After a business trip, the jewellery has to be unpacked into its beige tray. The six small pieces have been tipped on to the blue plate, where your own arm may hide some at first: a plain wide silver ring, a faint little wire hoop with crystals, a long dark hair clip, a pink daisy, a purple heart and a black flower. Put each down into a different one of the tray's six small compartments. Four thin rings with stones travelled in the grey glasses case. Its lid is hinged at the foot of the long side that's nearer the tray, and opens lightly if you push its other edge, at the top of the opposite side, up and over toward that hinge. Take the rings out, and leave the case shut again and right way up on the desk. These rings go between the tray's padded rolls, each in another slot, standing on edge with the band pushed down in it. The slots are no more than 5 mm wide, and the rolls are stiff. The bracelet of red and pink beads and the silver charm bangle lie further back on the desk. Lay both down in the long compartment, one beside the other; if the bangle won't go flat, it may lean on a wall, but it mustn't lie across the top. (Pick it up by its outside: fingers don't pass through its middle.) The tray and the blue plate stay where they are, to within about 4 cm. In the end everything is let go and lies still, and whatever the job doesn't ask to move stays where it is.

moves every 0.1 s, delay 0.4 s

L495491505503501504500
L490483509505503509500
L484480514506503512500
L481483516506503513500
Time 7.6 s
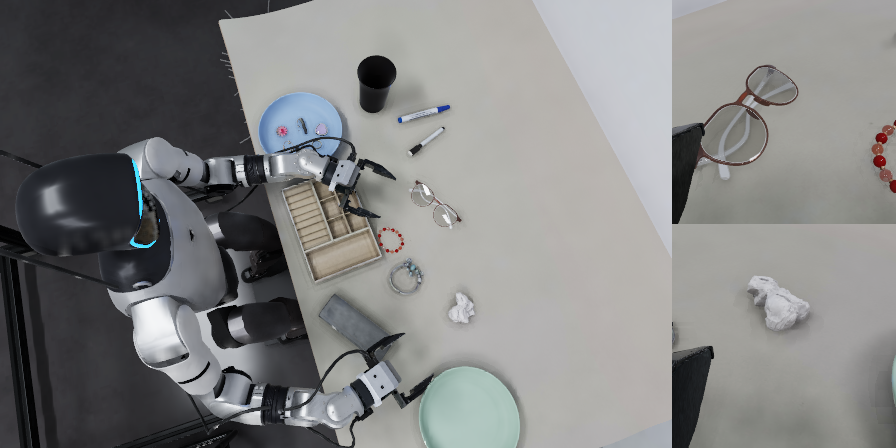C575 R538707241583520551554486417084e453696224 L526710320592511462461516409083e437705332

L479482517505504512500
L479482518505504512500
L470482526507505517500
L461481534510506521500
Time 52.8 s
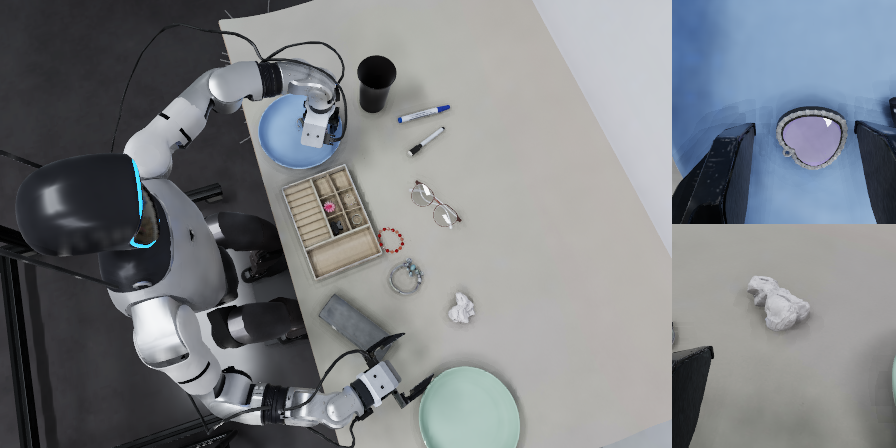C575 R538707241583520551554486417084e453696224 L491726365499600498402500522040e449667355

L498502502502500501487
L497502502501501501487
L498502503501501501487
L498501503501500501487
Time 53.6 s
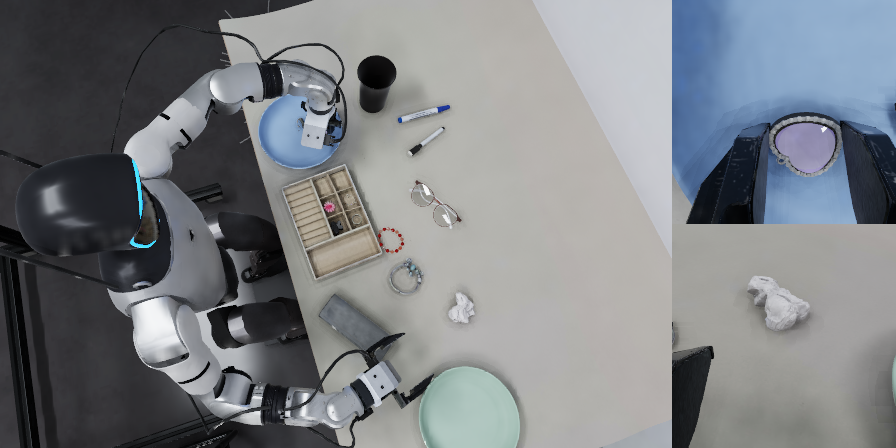C575 R538707241583520551554486417084e453696224 L491726366500600499402500522028e450667355

hold
hold
hold
hold
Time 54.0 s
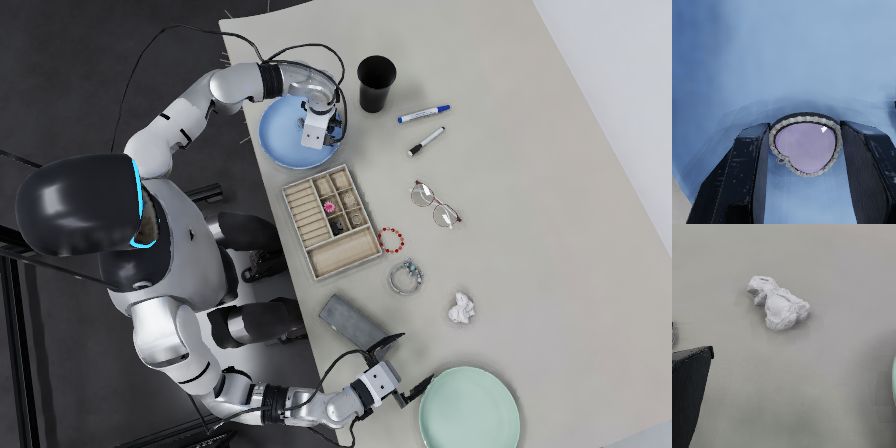C575 R538707241583520551554486417084e453696224 L491726366499600499402500522028e450667355

hold
L499497500
L499493500
L500487499
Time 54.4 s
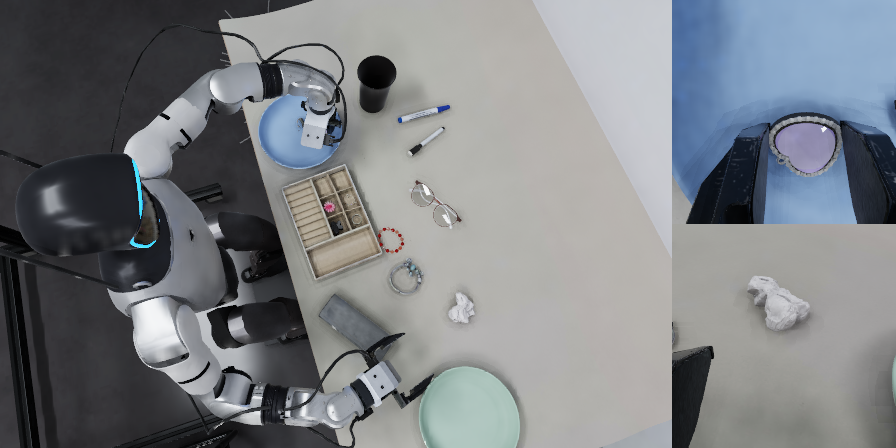C575 R538707241583520551554486417084e453696224 L491726366500600499403500522028e449667355

L503480497
L509474485499507498500
L514473472498513498500
L520477455498521498500
L522481446498524498500
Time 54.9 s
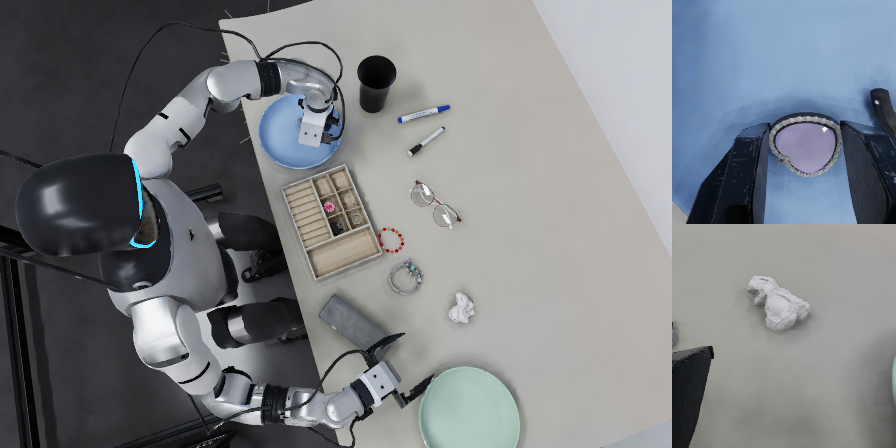C575 R538707241583520551554486417084e453696224 L489725367497600501402497521028e449666356

L523487440498527498500
L522491441498526497500
L519497451499522497500
L517499460499519497500
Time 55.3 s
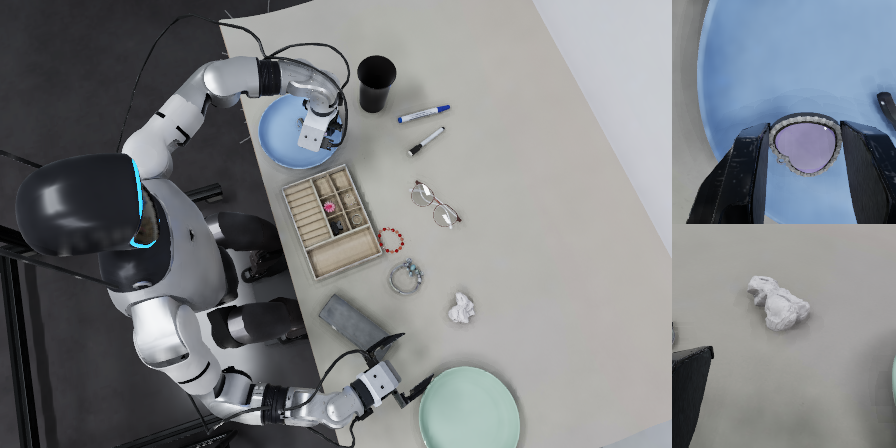C575 R538707241583520551554486417084e453696224 L493718356496600501409496540028e451662354

L514499473499513497500
L511498483499508497500
L508496491499504497500
L506495494499503497500
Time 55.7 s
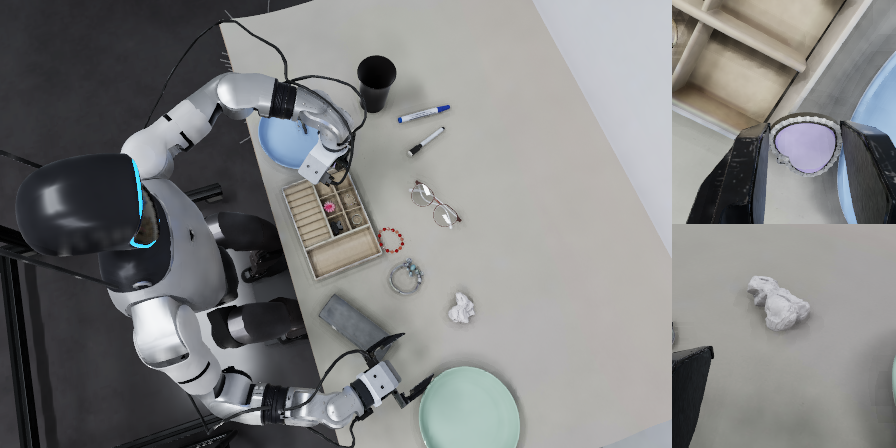C575 R538707241583520551554486417084e453696224 L498719338496600501423496564028e456662349

L505494495499502498500e502493497
L505494495499502498500e502493497
L504494494
L504494493497501498500
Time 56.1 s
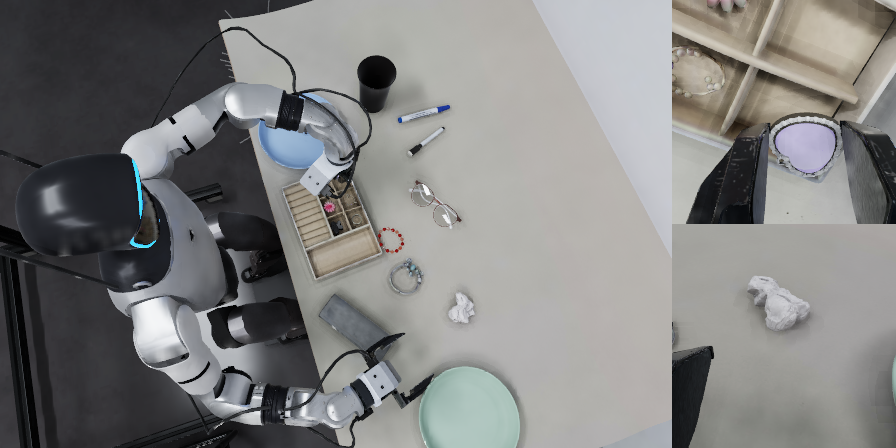C575 R538707241583520551554486417084e453696224 L499720335497600501427497568028e459663346

L504494493498501498500
L504495496
L502497498
hold
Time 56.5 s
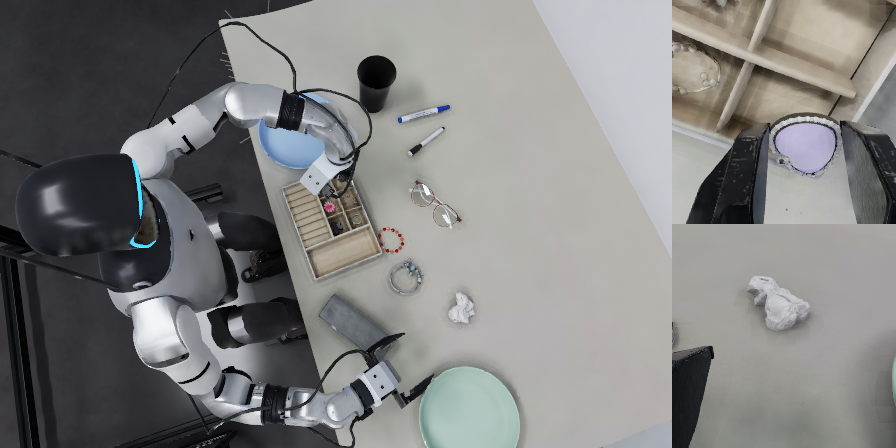C575 R538707241583520551554486417084e453696224 L500720336497600502428496569028e459662346

hold
hold
hold
hold
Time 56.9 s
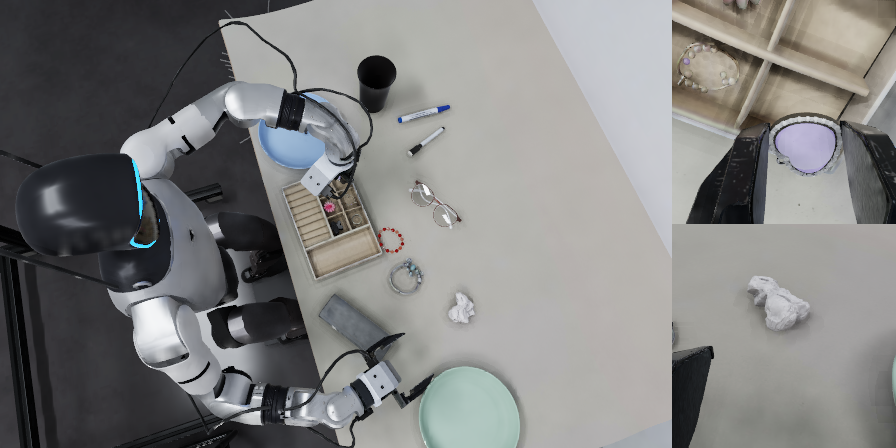C575 R538707241583520551554486417084e453696224 L501718334499600500428499569028e459662345

L500506502
L501512504
L500514504
L499514504
L499510503
L499507503
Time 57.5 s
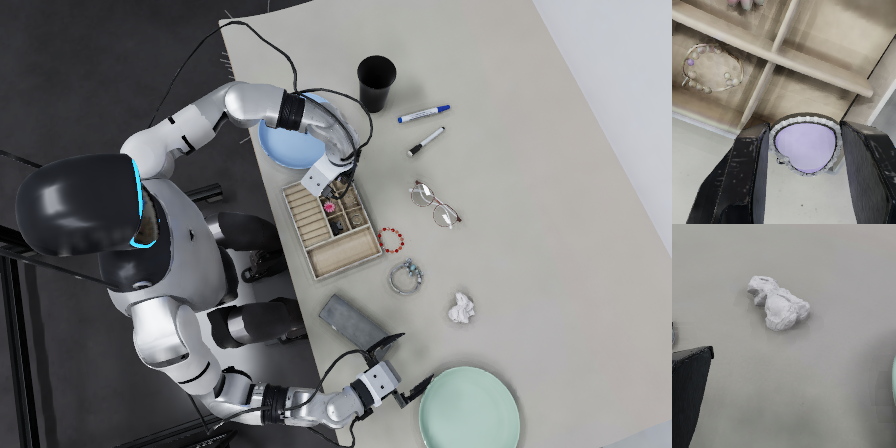C575 R538707241583520551554486417084e453696224 L501720334499600499428500569028e459662345

L499504502501501500514
L499503502501501501505
L498503502
L498503503
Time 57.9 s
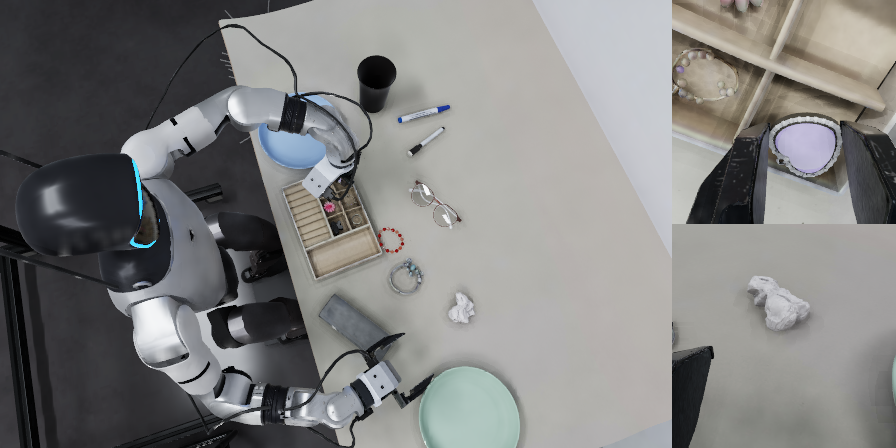C575 R538707241583520551554486417084e453696224 L501723334499600499428500569028e460664344

L498502502
L499501501
hold
hold
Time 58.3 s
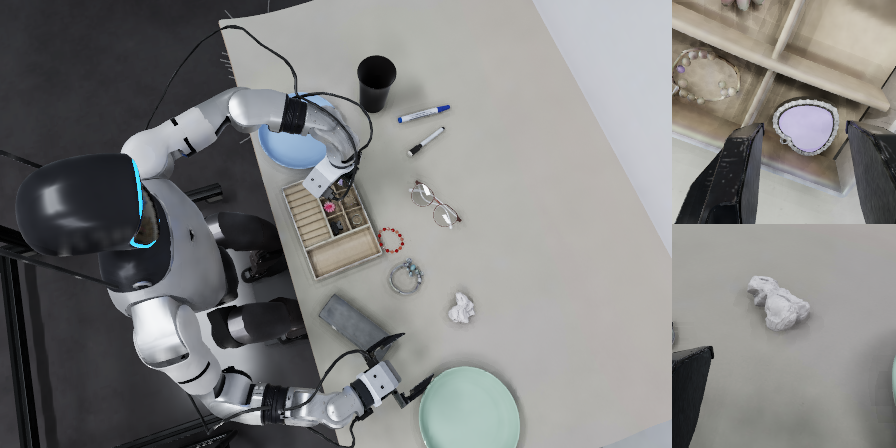C575 R538707241583520551554486417084e453696224 L501723334499600499428500569033e460664344

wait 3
L500489500
L500479500
L492474512497488499500
L484476522493475498500
L473482537491462498500
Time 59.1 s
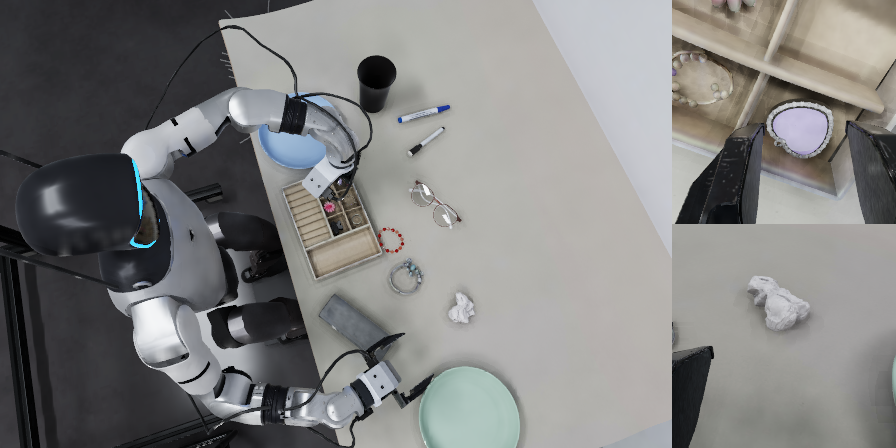C575 R538707241583520551554486417084e453696224 L501723335498600500428499570033e459664345

L469487540489457499500
L466494546487453500500
L466499547486453501500
L473503540488459501500
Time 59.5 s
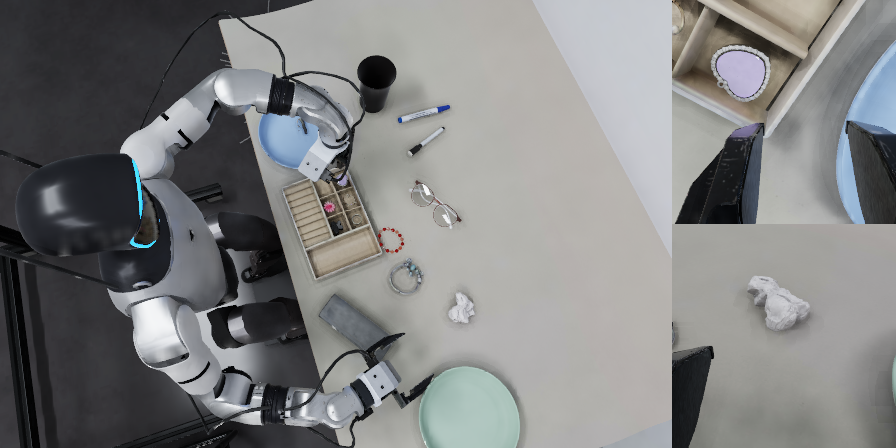C575 R538707241583520551554486417084e453696224 L495715346500600498412501548033e451659353

L480504533490466501500
L490504521493477500500
L495504514495485499500
L499501505497492499500
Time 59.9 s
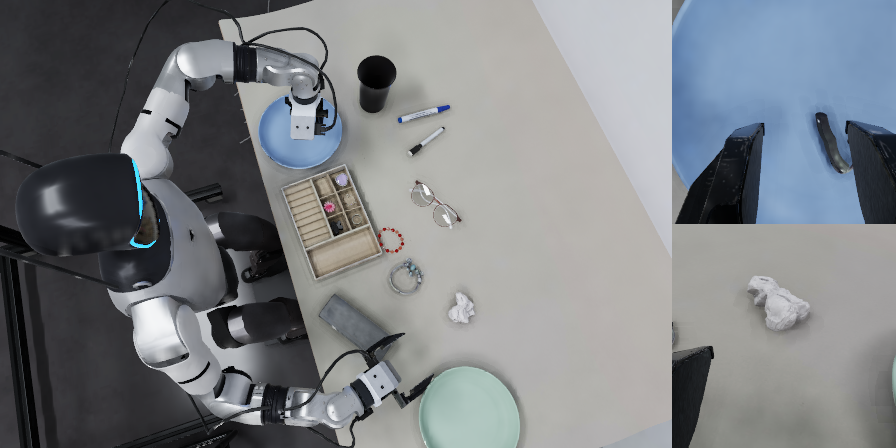C575 R538707241583520551554486417084e453696224 L481715365501599486400500492033e438658362

L501500502498496498500
L502498500
L502498500
L502498499
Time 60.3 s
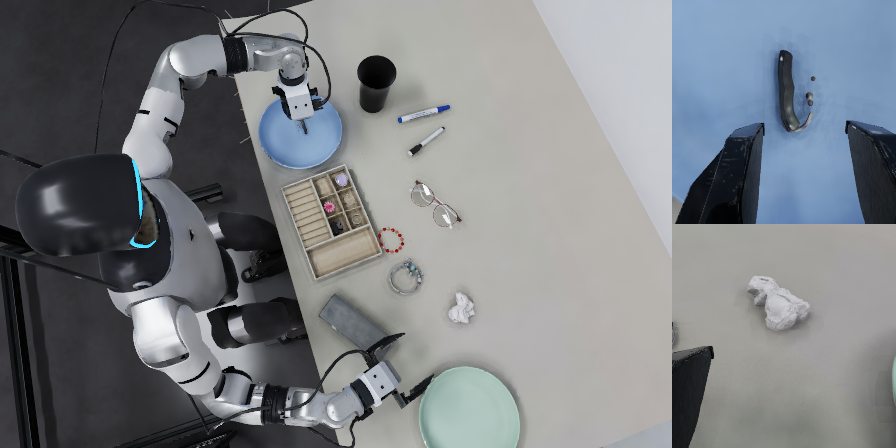C575 R538707241583520551554486417084e453696224 L477717371503598481404498472033e434659363

L502498499
hold
hold
hold
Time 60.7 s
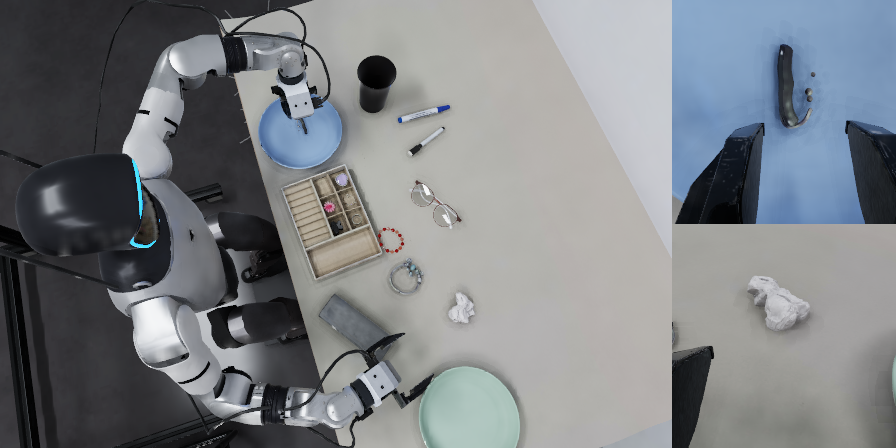C575 R538707241583520551554486417084e453696224 L478717371504598481404498471033e434659363

hold
L501507497500500500495
L502513494500500500495
L503517492
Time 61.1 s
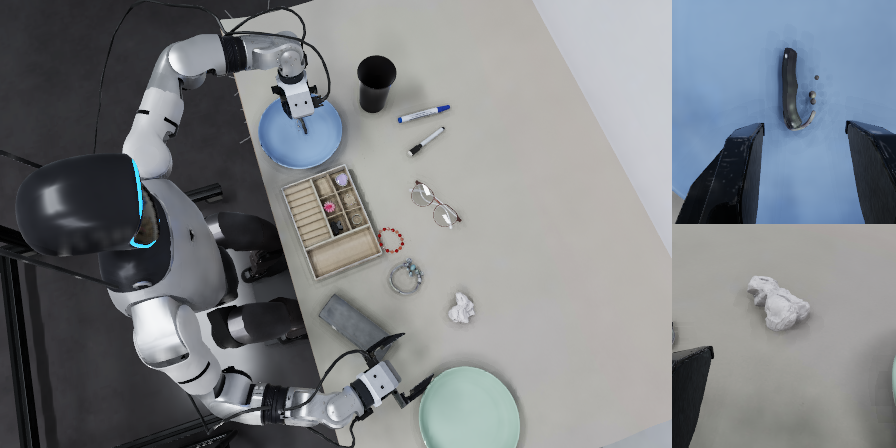C575 R538707241583520551554486417084e453696224 L478717371505598480405499470033e434659363

L503518491
L501516494
L500514497
L500511499
L500509500
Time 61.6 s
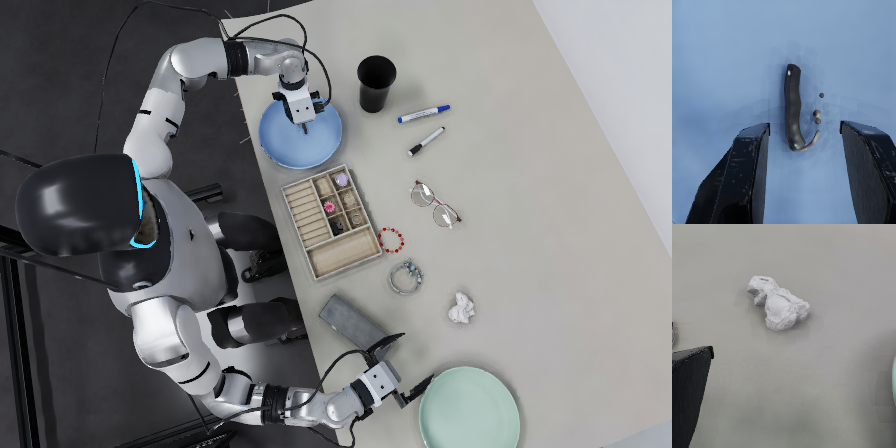C575 R538707241583520551554486417084e453696224 L479721369506598480405500470028e435661363

L499506501
L499505500
L499503500501501501494
L499502500501501501494
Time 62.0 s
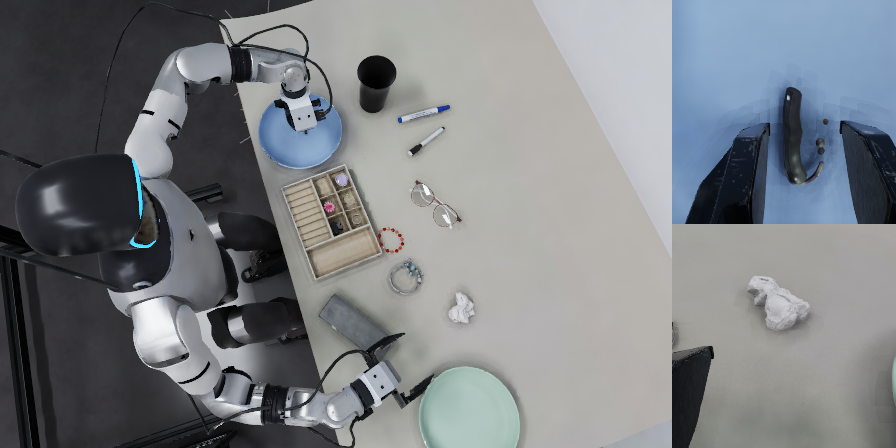C575 R538707241583520551554486417084e453696224 L479725368506598479405500470028e436663363

L499502500501501501487
L499502500500501501487
L499501500500501501490
L499501501500500501493
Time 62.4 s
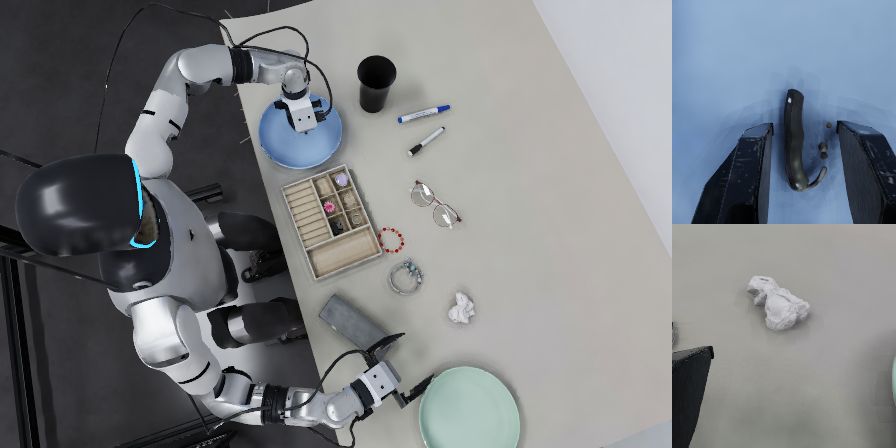C575 R538707241583520551554486417084e453696224 L479726368506598479405500470024e436663363

L499501500501500501494
L499500500501500501495
L499500500500500500495
L499500500500500500495
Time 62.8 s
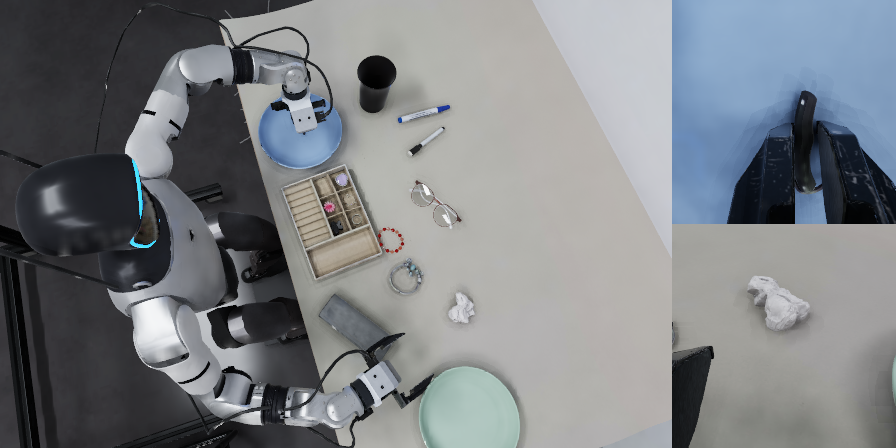C575 R538707241583520551554486417084e453696224 L479726368506598479405499470008e436663363

L500500501500500500504
hold
hold
hold
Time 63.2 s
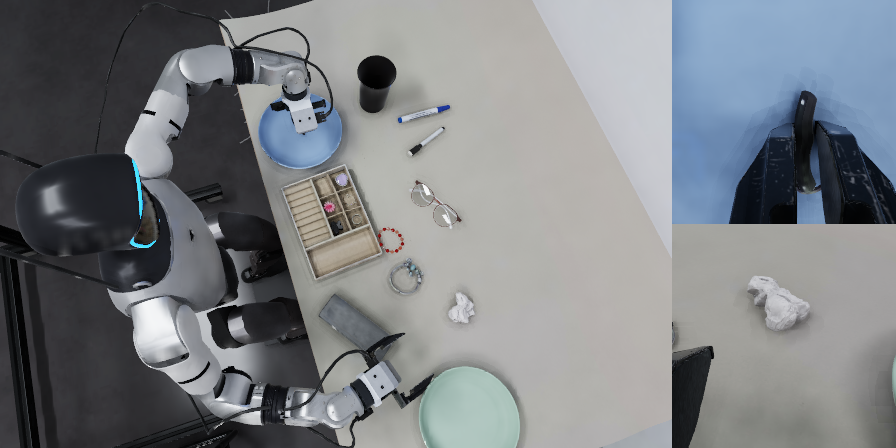C575 R538707241583520551554486417084e453696224 L479726368505598480405499470008e436663363

L500501499500500500526
L500501499500500500526
L500491501500500500516
L499480504
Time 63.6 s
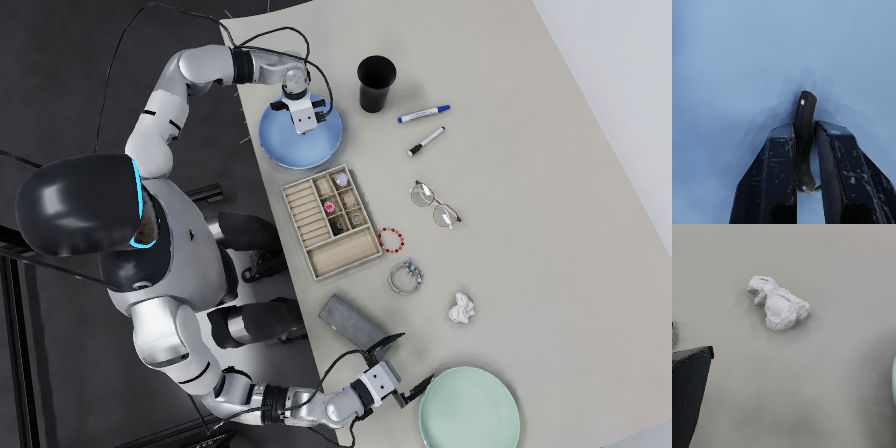C575 R538707241583520551554486417084e453696224 L479726368505598480405499470008e436663363

L499473505
L499471505
L501481502
L501490500
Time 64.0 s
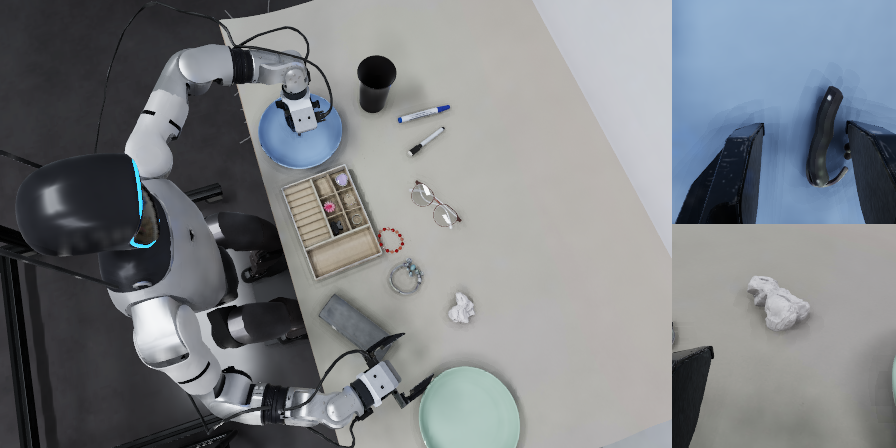C575 R538707241583520551554486417084e453696224 L479725368505598480405499470033e436663363

L502496499
L502497499
L503497500
L503497500
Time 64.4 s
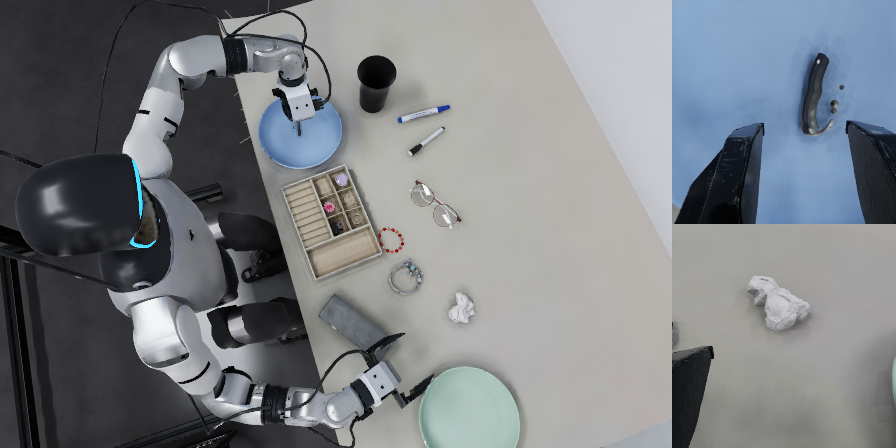C575 R538707241583520551554486417084e453696224 L478717370505598480405498470033e434659363

L502497500
L501498500
hold
hold
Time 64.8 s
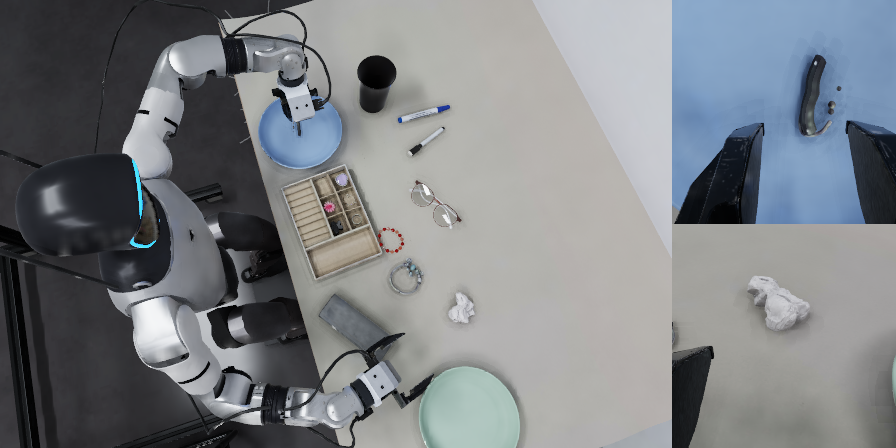C575 R538707241583520551554486417084e453696224 L478717370504598480405498470033e434659363

hold
L497506499506505501495
L495513498511510502495
L492519497516514504500
L491521498517514505500
L493518499512509503500
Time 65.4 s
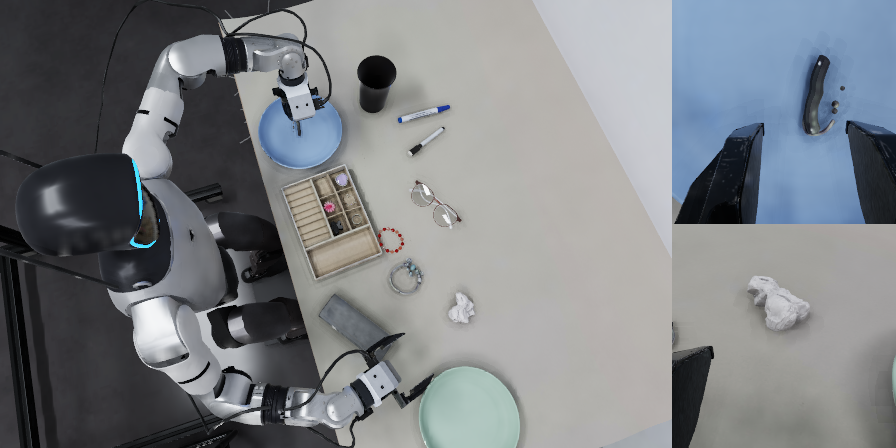C575 R538707241583520551554486417084e453696224 L478717370505598481404499471031e434659363

L496515501506504502500
L498512500
L498511500
L498508501
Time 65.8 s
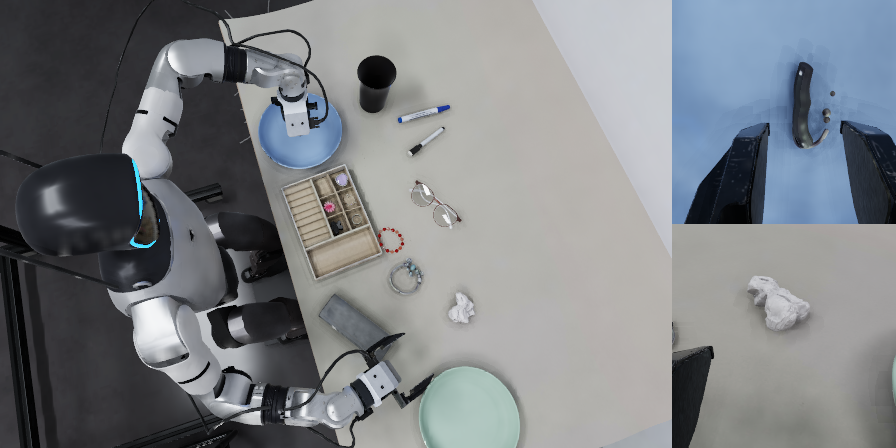C575 R538707241583520551554486417084e453696224 L476722369500600498401500486029e434659363

L498507500
L498505501501501501494
L498504500500501501494
L498504500500501501487
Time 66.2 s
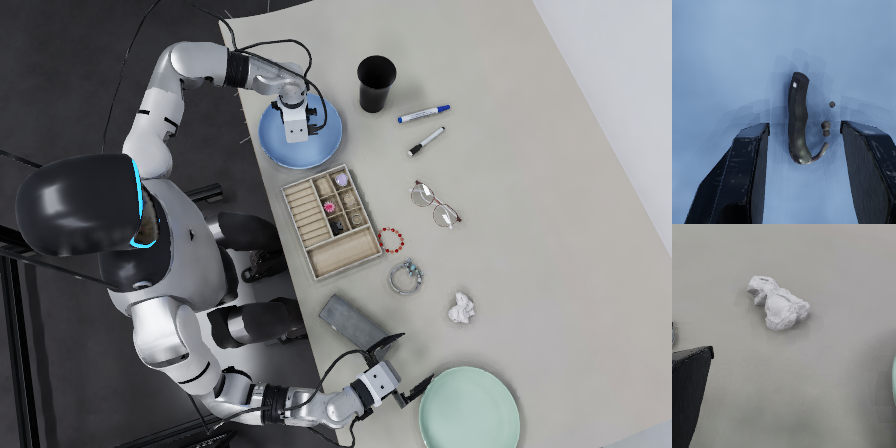C575 R538707241583520551554486417084e453696224 L476725369500600499401500486029e434660363

L498504500500500501487
L498503499500500501490
L498503499500500501490
L498503499500501501494
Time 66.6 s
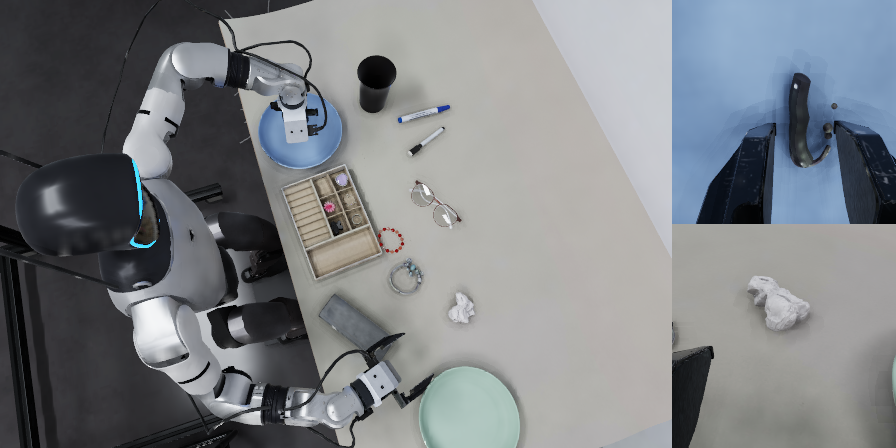C575 R538707241583520551554486417084e453696224 L476726369500600499401500487021e434660363

L498503499500501501494
L499503499500501501494
L498503499500500501504
L498503499
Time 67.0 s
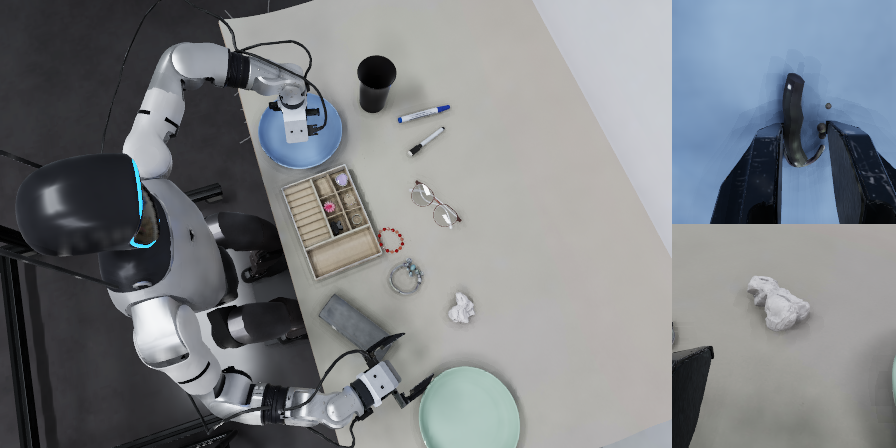C575 R538707241583520551554486417084e453696224 L476726369500600499401500487017e435660363

L498503499
L499502499
L499502499
L498503499
L498503499
L498503499
L498503499
L499503499
L498503499
L498502499
L499499499
L498495499
L498488500
L499481500
L507477487500503499500
L513475473500507499500
L520479456500510499500
